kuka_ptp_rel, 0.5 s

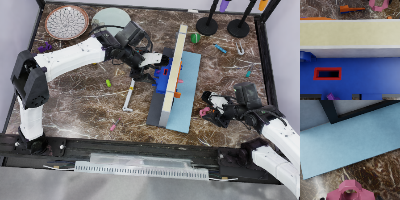R joints 26 48 24 -35 -27 -32, 160 -249 87, 24 60 -76, 90 -44 -6, 47. L joints -48 116 99 -41 32 40, 268 -32 164, -10 -70 -71, -99 15 0, 59. Camera -156 -26 926, 39 1 -92, 6 -100 2

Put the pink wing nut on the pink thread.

R: PTP_REL {A1 -4.75, A2 -1.81, A3 -6.54, A4 14.49, A5 -7.73, A6 -12.71}
R: GRIP(35.8)
L: GRIP(47.2)
